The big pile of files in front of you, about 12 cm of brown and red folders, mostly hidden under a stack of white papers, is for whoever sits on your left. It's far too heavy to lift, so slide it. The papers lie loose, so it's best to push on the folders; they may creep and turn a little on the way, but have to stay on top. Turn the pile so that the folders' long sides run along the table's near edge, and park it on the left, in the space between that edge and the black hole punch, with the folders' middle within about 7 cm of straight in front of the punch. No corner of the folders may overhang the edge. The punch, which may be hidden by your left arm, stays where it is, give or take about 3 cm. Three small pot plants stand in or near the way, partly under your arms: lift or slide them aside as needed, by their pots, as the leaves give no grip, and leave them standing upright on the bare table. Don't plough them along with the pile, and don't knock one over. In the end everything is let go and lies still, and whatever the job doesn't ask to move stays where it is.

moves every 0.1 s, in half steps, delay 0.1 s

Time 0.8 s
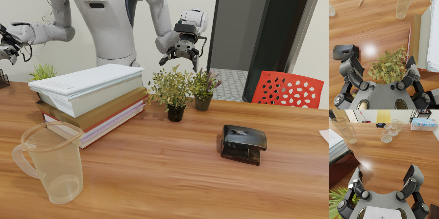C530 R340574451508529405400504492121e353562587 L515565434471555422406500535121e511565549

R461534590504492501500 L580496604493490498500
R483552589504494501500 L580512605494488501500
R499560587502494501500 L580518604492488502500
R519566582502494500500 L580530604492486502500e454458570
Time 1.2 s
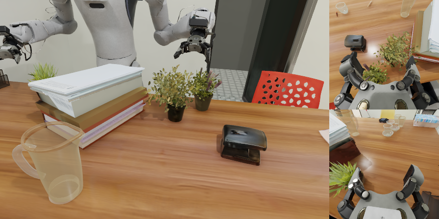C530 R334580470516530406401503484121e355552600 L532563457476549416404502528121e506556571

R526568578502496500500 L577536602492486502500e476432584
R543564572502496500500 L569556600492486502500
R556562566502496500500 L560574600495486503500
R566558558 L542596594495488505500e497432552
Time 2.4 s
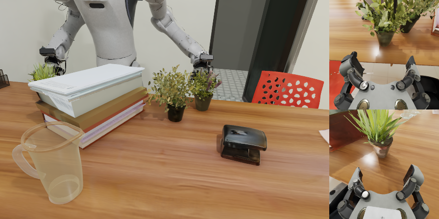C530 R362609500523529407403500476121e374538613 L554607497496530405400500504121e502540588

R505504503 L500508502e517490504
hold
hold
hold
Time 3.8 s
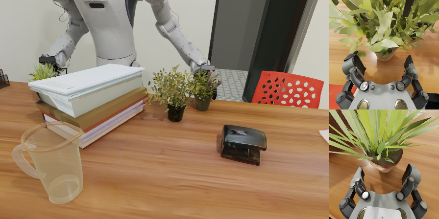C530 R370614479523530407403501476111e376552603 L553612474496530405400500504111e510548580

R511498454 L495498450
R506500476 L497498472e514504490
R502498491 L499498490e512498497
hold
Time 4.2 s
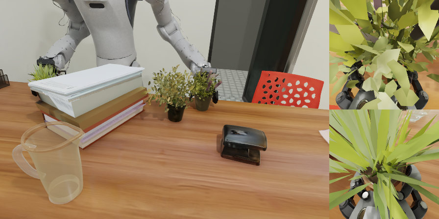C530 R372613472523529407403501476111e377557598 L552612466496529404400500504111e511551576

hold
R500502500500500502460 L500500500500500500460
R500502500500500502460 L500500500500500500460
R500500500500500500460 L500500500500500500460
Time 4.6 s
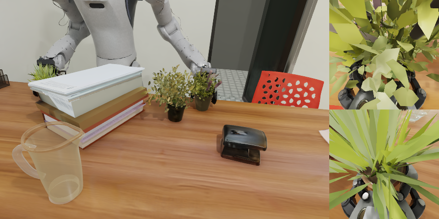C530 R372614472523529407403500476095e377557597 L552612466496529405400500504095e512551576

R500500500500500500460 L500500500500500500460
R500500500500500500460 L500500500500500500460
R500500500500500500460 L500500500500500500460
R497488497 L504490499
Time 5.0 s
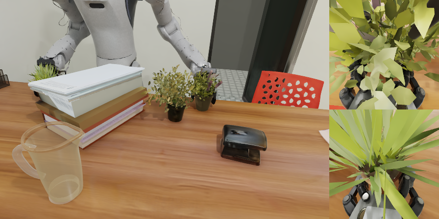C530 R372614472523529407403500476090e377557598 L552612466496529405400500504092e512550576

R495478495 L508478500
R490468492 L512468499
R488468493 L512466497
R491480496 L507478496
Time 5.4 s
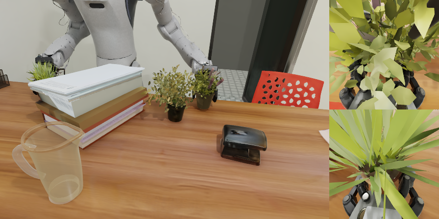C530 R371610471523530407403500476090e377557598 L553609466496530405400499504092e512550577

R496490499 L503490497
R498496500 L501496498
R498496499 L501496498
R498496499 L501496498
R498496499 L501496498
L501496498
hold
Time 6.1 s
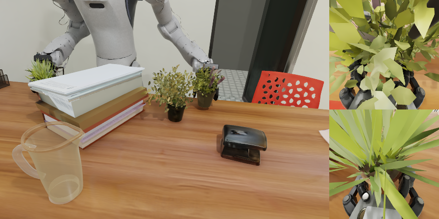C530 R371608470523529407403500476090e377556598 L554607466496530405400500504092e512549578

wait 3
R492498494 L514498499500496500490
R484498487500502500490 L528496497500490500490
R470498479500506500490 L557498496500482500490
R462498472500510500490 L578498497500476500490
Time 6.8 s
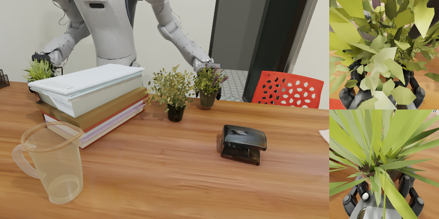C530 R369608469522529407403500477090e377557597 L557606465499529404400500501092e512549577

R447494460500512500490 L600496495500470500490
R438492452500514500490 L613492492500466500490
R429490446499516502490 L621494490500464500490
R426492443498518500490 L621494490500466500490
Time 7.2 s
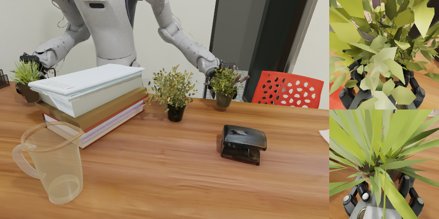C530 R359607462515530406401501485090e376561592 L576606464519530406402499480092e513553573

R423494441498518500490 L619496490500466500490
R423496441498518500490 L619498490500464500490
R423500441500518500490 L619502488500464500490
R423502441500518502490 L619502488500464500490
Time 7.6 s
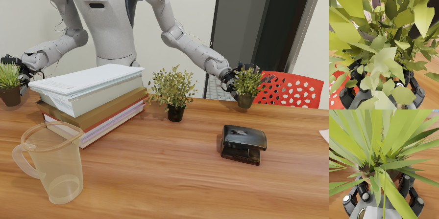C530 R342607450501529404400501499090e374568579 L605605462545530416412500453092e519557561

R424502443499516502490 L619504488498464500490
R426504444498516500490 L619508488498466500490
R434506453500514500490 L613508490500468500490
R446506458500512502490 L607506489500468500490
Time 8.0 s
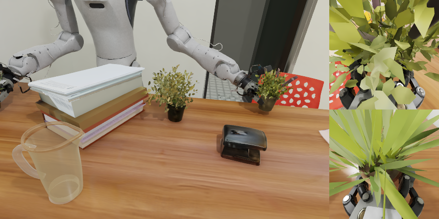C530 R328608439490529405401501511090e371572567 L630606460565529430427499432092e527559546

R466518473500508502490 L574516492500478500490
R484528487 L546528493500486500490
R495528497 L520536497502494501490
R498520499 L504532499
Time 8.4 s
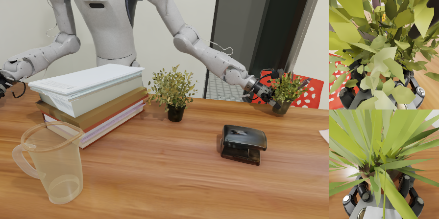C530 R322611434485529405401501516090e368573561 L644608459575528440438499422092e534556533

R500510498 L500518500
R500504498 L498510500
hold
hold
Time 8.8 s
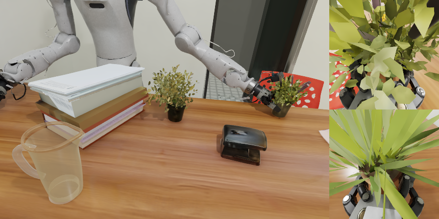C530 R322614434485529405401501516090e368573561 L644612459575529441438499422092e536555529

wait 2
R500500500500500500521 L498502500500500500520
R500500500500500500521 L498502500500500500520
R500500500500500500518 L500502500500500500517
R500500500500500500505
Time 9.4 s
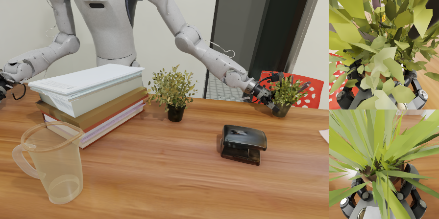C530 R322613434485529405401500516106e368573561 L644612459575529440438500422107e536555529

hold
hold
hold
R502498516500500500510 L486496510
R506496532500500500509 L474494521
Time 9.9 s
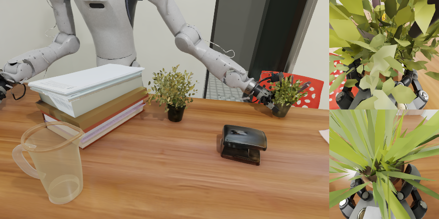C530 R322613434485529405401500516112e368573562 L644612459575529440438500422111e534555531

R510494564502500500506 L450494546
R515488585 L433488560
R514488596 L416486569
R516490595 L409482571500502500500
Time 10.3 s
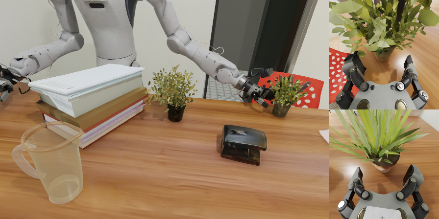C530 R324610446485528405401500515119e371571572 L633610467575529440438500422111e524560545

R510494574 L394488556500516500500
R507498554 L385492542500526500500
R503498528 L375498521502536500500
R501502512 L370504506502542501500
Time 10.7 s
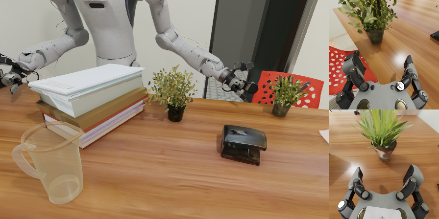C530 R326608459485529405401500515119e375567583 L610607475565529430427499432111e509560563

L370504502502544501500
L370504502500546500500
L370506500500546500500
L370508500502546501500
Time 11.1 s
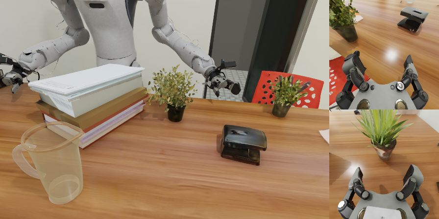C530 R326608460485529405401500515119e376566584 L582607474538528412408499460111e504553575

L370506500502546500500
L370504500502546500500
L368506500502546501500
L370502498500546500500
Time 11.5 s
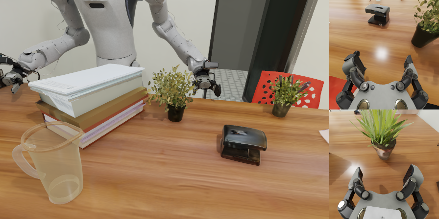C530 R326608460485529406401500515119e376566584 L555608474506529405400500494111e505548582

L384502496500542500500
L396502497500538500500
L427500498500528500500
L450500498500518502500
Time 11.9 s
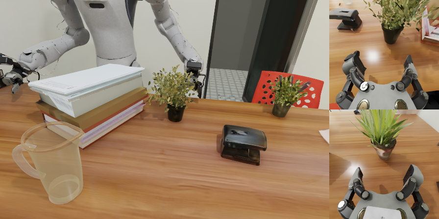C530 R326608460485529406401500515119e376566584 L532609473478529407403500523111e508544584

L477500500500508500500
L492500500e513490503
Le513492503
hold
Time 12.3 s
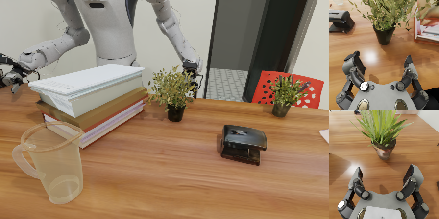C530 R326608460485529406401500515119e376566584 L527609473473529408404500528111e510543584

hold
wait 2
L496502484
L492504467
L483506440
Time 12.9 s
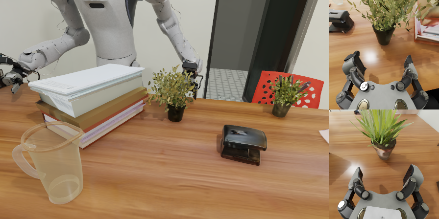C530 R326608460485529406401500515119e376566584 L527609473473530408404500528111e510543584

L478510423
L475508418
L475508420e511536454
L476506423e509532454
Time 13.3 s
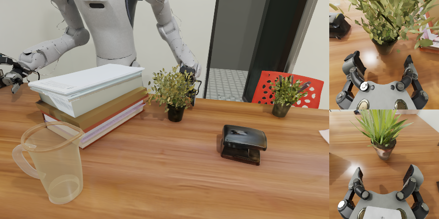C530 R326608460485529406401500515119e376566584 L523611457473530408404500528111e511551576

L476506428
L481504441
L486502452
L494502475
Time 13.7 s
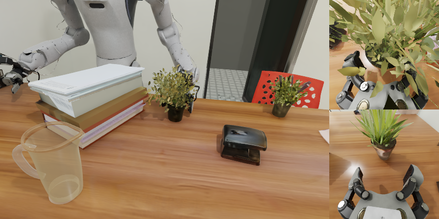C530 R326608460485529406401500515119e376566584 L519612444473529408404500528111e511557568

L498500492
hold
hold
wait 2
L502502500500500500460
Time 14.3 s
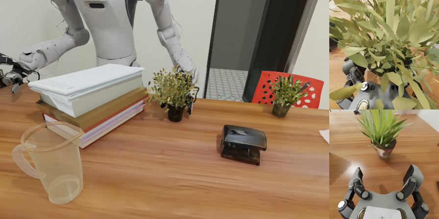C530 R326608460485529406401500515119e376566584 L518612442473529408404500528111e511558566

L500502500500500500460
L500500500500500500460
L500500498500500500460
L500500498500500500460
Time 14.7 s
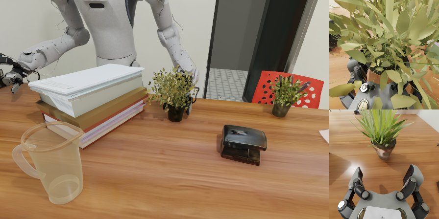C530 R326608460485529406401500515119e376566584 L518612442473529408404500528092e511558566

L500500500500500500460
L501488496
L500478492
L501468489
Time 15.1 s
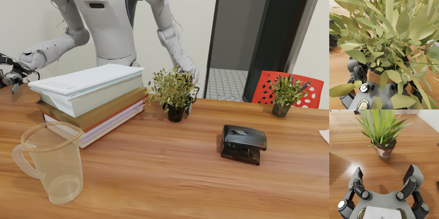C530 R326608460485529406401500516119e376566584 L518612442473530408404499528092e511558566

L503468489
L502480493
L501490498
L500496500
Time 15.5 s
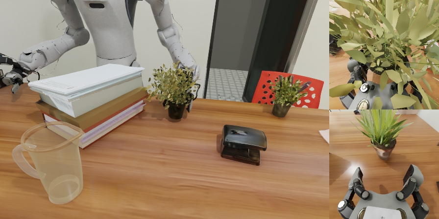C530 R326608460485529406401500515119e376566584 L518608440473530408404500528092e512557566

L500494500
hold
hold
hold
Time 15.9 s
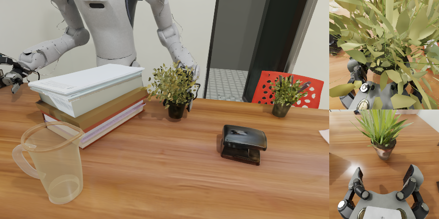C530 R326608460485529406401500515119e376566584 L518607440473529408404500528092e511557567

hold
L502498485500498500490
L504498468500496500490
L509494438498492500490
L512492417500488500490
L512486392498486500490
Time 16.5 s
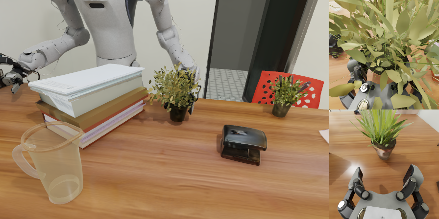C530 R326608460485529406401500516119e376566584 L520607432478530407403499523092e511561560

L513484379498486500490
L513488373498484500490
L515490370498484500490
L513498371498486500490
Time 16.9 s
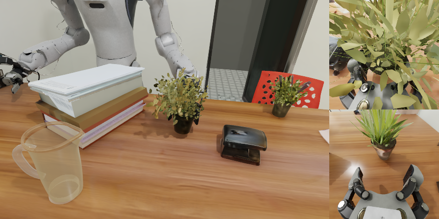C530 R326608460485529406401500516119e376566584 L524605408489530405401499511092e509566542

L515498370498484499490
L514502377500484498490
L513502379500486500490
L510510409498490500490
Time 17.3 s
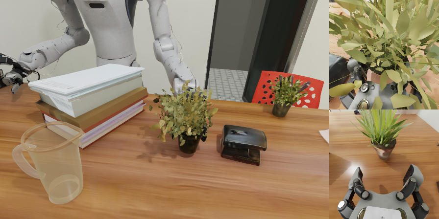C530 R326608460485529406401500516119e376566584 L527607383501530405400499499092e507567519

L507518438498494500490
L503530472
L501526489
L503516497
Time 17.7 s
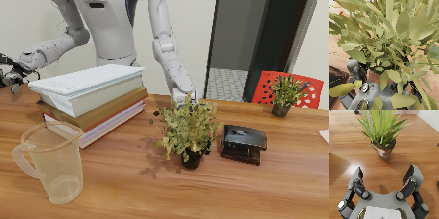C530 R326608460485529406401500516119e376566584 L528611373504529404400498495092e507563505

L504506499
hold
hold
L502500500501500498520
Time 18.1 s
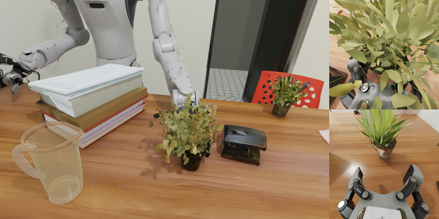C530 R326608460485529406401500516119e376566584 L528612373504529404400498495092e507562504

L502498500501500498520
L502498500500500498516
hold
L500504502
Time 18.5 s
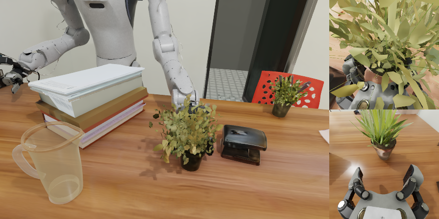C530 R326608460485529406401500516119e376566584 L528612372505529404400499495110e507562504

hold
hold
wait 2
R509500494501500498460 L500498515
R520498489503498497460 L500494531
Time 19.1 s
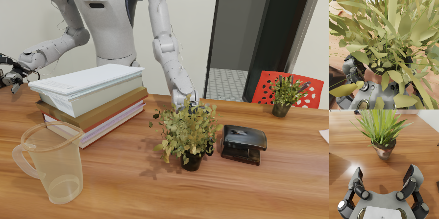C530 R326608460485529406401500516119e376566584 L528612373505529404400500495110e507562504

R540494478504496493460 L497492561
R552494470508496490460 L494490582
R571490461511494487460 L491488601500502502500
R583488454513492486460 L489484610502504501500
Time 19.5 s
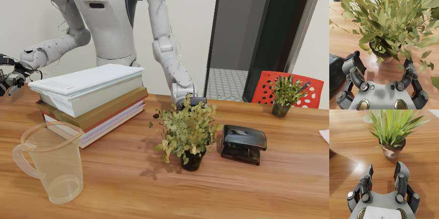C530 R335609456489536407401505513054e378567581 L528609386504529404400500496110e506567519

R589484444513492484460 L466482587507518502500
R588484439514492482467 L443480560510532506500
R581484428517490477483 L436478523510538506500
R572484418521490476500 L435482498511540503500
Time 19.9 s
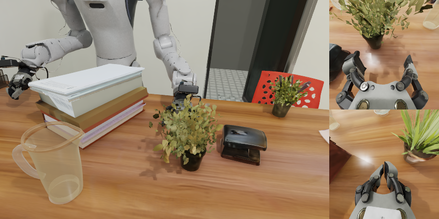C530 R352608446500549413402516509000e382570572 L518606401487535407401496513110e508568534

R551482409521490476500 L432482484514540505500
R539482401520488474500 L429480481517540508500
R522484398522488474500 L428480477523534511500
R509484399523488476500 L429480473530528513500
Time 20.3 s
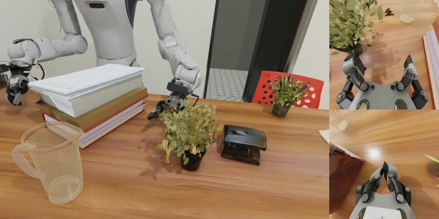C530 R363607430518562424406534506000e380573550 L503604400459545420409488540110e513566526

R508486409523490478500 L428480467537518517500
R513488420523490476500 L435480463544508518500
R524494438523490476500 L439480462546500519500
R527498452523490478500e460462417 L441480461550494518500
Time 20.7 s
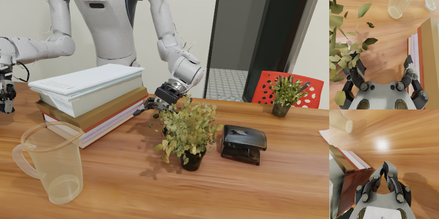C530 R368605414536570438413549506000e373569525 L490602395446560442416464541111e512563509

R540502469521490478500e465466437 L438488466554486517500
R541506481522490482500 L436490467554480517500
R548508492522490480500 L434500475553472515500e470460429
R552506495521490478500 L435506479555466513500e470460439
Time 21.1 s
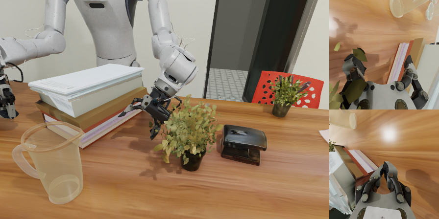C530 R376606409551572453422562509000e368562512 L479601389444574462418443509111e505556491

R557508496522490480500 L438516491551460508500
R558506494520490481500e485462456 L441520496549454504500
R555502488516492483500e485462458 L440524501549454504500
R544508487514494490500 L442526500548454502500
